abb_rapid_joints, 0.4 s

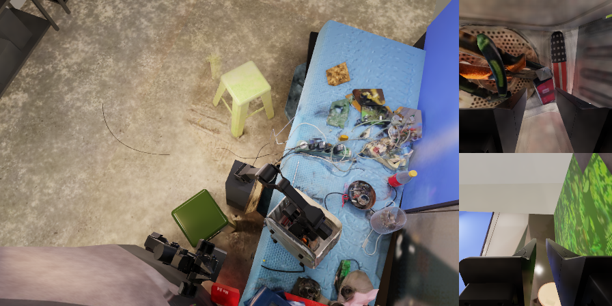R joints 0 4 51 -1 0 0, 46 -229 521, 69 0 73, 1 -100 -1, 13. L joints -20 110 88 -70 7 94, 324 92 83, -7 -10 -99, -91 41 2, 37. Camera 72 -128 1578, -11 27 -96, 92 38 0
T_ROB_R: MoveAbsJ [0.5,3.7,50.9,-0.7,0.5,0.3], vmax, fine, tool0;
T_ROB_R: g_MoveTo 13.2;
T_ROB_L: MoveAbsJ [-19.9,109.9,87.7,-69.9,6.6,94.3], vmax, fine, tool0;
T_ROB_L: g_MoveTo 37.3;

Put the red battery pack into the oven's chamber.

T_ROB_R: g_MoveTo 14.6;
T_ROB_L: MoveAbsJ [-19.8,108.3,87.5,-70.1,6.8,94.4], vmax, fine, tool0;
T_ROB_L: g_MoveTo 41.2;
